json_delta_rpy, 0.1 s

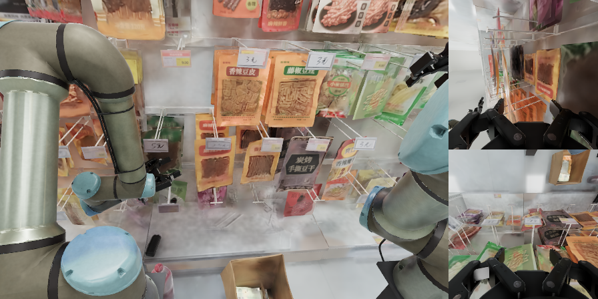R 368 -432 831, 45 0 -89, -1 100 0, 88. L 463 294 470, 45 -87 18, 89 46 0, 88. Camera -255 203 1042, 82 -10 -57, -8 -99 6

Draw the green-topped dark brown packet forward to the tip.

{"left": {"position": {"x": -2.4, "y": 34.3, "z": -4.1}, "rotation": {"roll": 0.4, "pitch": 0.4, "yaw": 6.3}}}
